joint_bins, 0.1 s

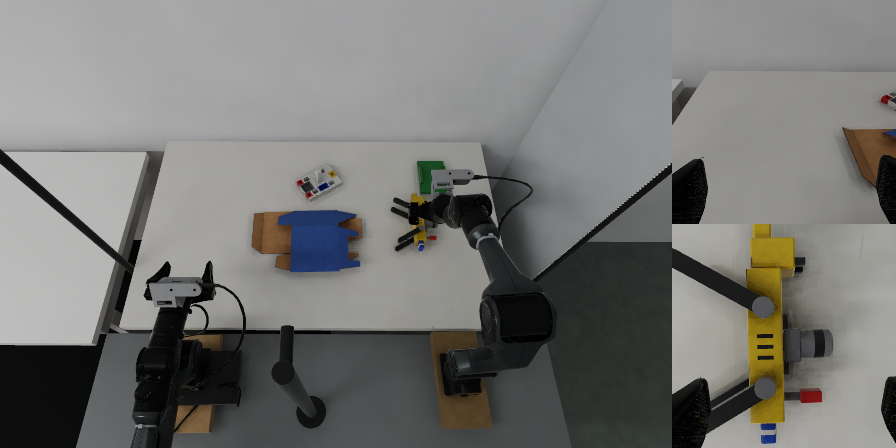R joints 2 89 -58 1 46 -1, 359 -263 110, 31 0 -95, 4 -100 1, 94. L joints -1 0 0 1 16 -4, 181 315 163, 97 1 -25, 2 -100 3, 94. Camera -160 -27 1014, 48 1 -88, 3 -100 0

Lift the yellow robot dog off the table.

128 131 125 128 130 128 255 128 128 128 128 128 128 255
